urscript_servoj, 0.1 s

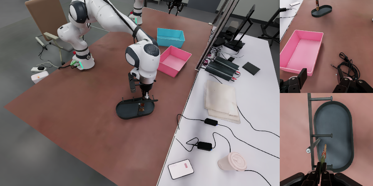R joints -7 39 -14 -74 8 111 123, 704 -738 201, -1 0 -100, -60 80 1, 7. L joints 50 23 -80 -113 -25 135 80, 556 171 369, 2 -71 -70, -100 -2 0, 61. Camera 851 -1176 851, -23 56 -80, 89 45 6
servoj([-0.1226, 0.6807, -0.2433, -1.2980, 0.1439, 1.9455, 2.1443]) # right
rq_move(235) # right
servoj([0.8743, 0.4009, -1.3911, -1.9702, -0.4450, 2.3557, 1.3930]) # left
rq_move(77) # left

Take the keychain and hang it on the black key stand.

servoj([-0.1208, 0.6682, -0.2430, -1.3121, 0.1441, 1.9494, 2.1447]) # right
rq_move(255) # right
servoj([0.8741, 0.4009, -1.3911, -1.9702, -0.4450, 2.3571, 1.3930]) # left
